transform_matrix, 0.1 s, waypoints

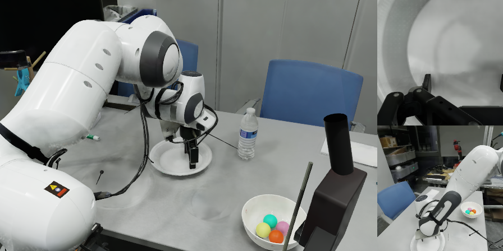R 672 121 2, 0 2 -100, 72 69 1, 89. Camera -172 -401 780, 72 45 -53, 53 -85 0
matrix: -0.689 0.725 -0.002 0.672 0.725 0.689 0.016 0.121 0.013 0.009 -1.000 0.002; gripper: 0.089

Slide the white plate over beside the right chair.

matrix: -0.698 0.716 0.000 0.683 0.716 0.698 -0.001 0.107 -0.001 -0.001 -1.000 -0.026
